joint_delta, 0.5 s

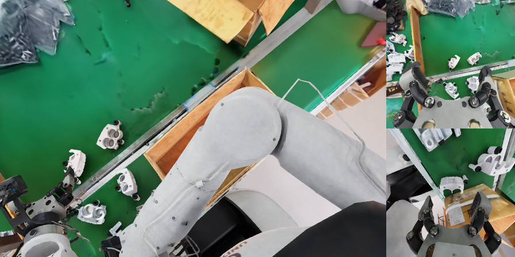R joints 8 -108 -33 -90 11 34 58, 239 111 109, 15 -2 -99, 95 -27 15, 98. L joints 87 -59 -82 -126 62 17 -56, 461 244 249, 81 -13 -57, -13 -99 3, 120. Camera 229 -9 958, 18 -13 -98, -60 -80 0

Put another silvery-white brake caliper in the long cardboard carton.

R475506505507470502515501
